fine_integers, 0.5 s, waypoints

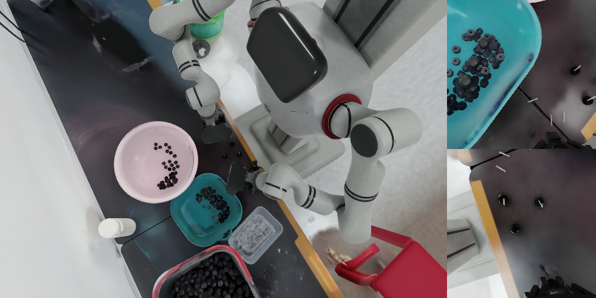R 197 -102 43, -12 -2 -99, 95 -30 -11, 15. L 190 132 43, 1 -23 -97, -70 -70 16, 0. Camera 346 219 1046, -13 -22 -97, -86 50 0
19666,-10212,4272,-24824,-18264,1777,1497,18987,13243,4255,27102,-10973,1438,27

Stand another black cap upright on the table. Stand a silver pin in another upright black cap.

20629,-8252,4268,-22900,-18316,76,902,18331,10707,5674,24663,-11580,2485,0
